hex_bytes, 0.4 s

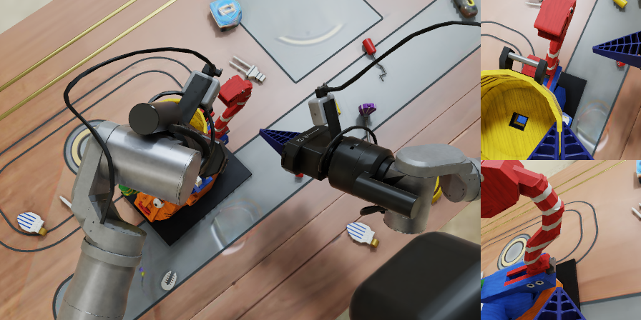R 42 1076 441, -77 36 53, 63 51 58, 0. L -59 960 375, 22 86 46, 90 0 -43, 4. Camera 1201, 0 94 34, 100 0 0

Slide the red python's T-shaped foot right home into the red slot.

85B8389BD7D785D7BCFFF800800800800800800FFF
